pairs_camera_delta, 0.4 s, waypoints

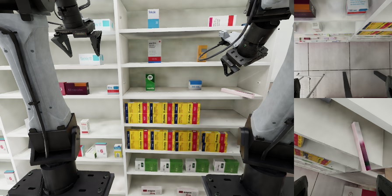R 324 -109 533, 15 42 89, 88 -47 7, 77. L -224 -161 517, 5 75 66, 100 -1 -6, 98. Camera 173, -2 -96 -26

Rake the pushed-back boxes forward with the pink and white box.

R: position x=+30 y=-1 z=+20 rotation rx=+12.7 ry=+0.9 rz=-23.8 grip=-11
